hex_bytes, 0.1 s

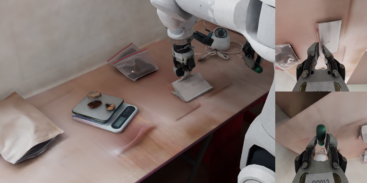R 407 671 1160, 1 100 -5, -95 -1 -30, 27. L 163 681 1106, 17 98 13, 58 1 -82, 8. Camera 732, 0 56 83, 100 0 0

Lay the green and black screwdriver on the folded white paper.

800800800800800800D9D7FC7F5822800800800FFF
